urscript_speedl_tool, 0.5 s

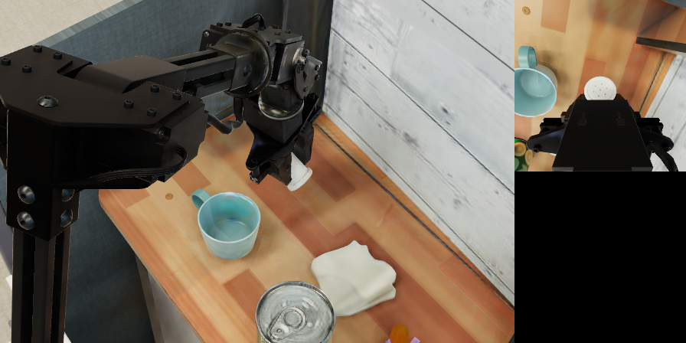R 29 560 477, 8 99 13, 62 -15 77, 23. Camera 620, 0 77 64, 100 0 0

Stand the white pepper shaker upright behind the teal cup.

speedl(in_tool([0.061, 0.002, 0.008, -0.06, 0.64, 0.33]), a=5)
rq_move(255)
